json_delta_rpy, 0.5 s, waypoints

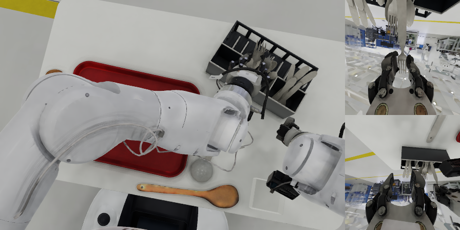R 375 -279 231, 36 -13 -92, 27 96 -3, 44. L 534 -154 245, 84 -28 -47, 24 96 -16, 20. Camera 227 -11 998, 16 4 -99, 22 -98 0

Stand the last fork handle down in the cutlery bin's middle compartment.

{"right": {"position": {"x": -0.7, "y": -0.4, "z": -0.1}, "grip": 0.38}, "left": {"position": {"x": 15.6, "y": -26.8, "z": -15.8}, "rotation": {"roll": 7.3, "pitch": -6.1, "yaw": -11.2}, "grip": 0.00}}
